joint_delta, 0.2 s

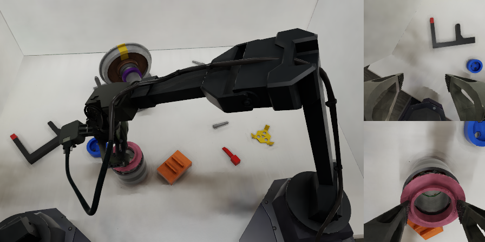R joints 62 28 3 -1 59 -26, 207 107 122, 0 1 -100, 100 0 0, 57. L joints 30 -27 36 0 70 0, 220 412 274, 14 8 -99, 48 -88 -1, 67. Camera -119 -3 715, 56 -8 -83, -15 -99 -1

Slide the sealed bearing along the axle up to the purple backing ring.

R497502503504500496459 L500500500500500500501
